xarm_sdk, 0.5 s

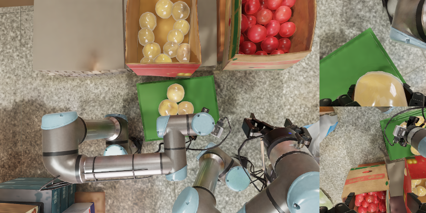R 261 -226 514, 46 -1 -89, 0 100 -1, 88. L 222 -68 82, 0 0 -100, -96 28 0, 77. Camera 212 4 1205, 5 10 -99, 16 -98 -9
right.set_servo_cartesian([261.5, -225.6, 513.5, -179.3, 27.2, -179.6])
right.set_gripper_position(849)
left.set_servo_cartesian([222.3, -68.2, 82.2, 179.9, -0.1, -106.1])
left.set_gripper_position(747)

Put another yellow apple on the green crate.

right.set_gripper_position(850)
left.set_servo_cartesian([223.4, -63.4, 61.5, 179.8, 0.1, -106.1])
left.set_gripper_position(365)
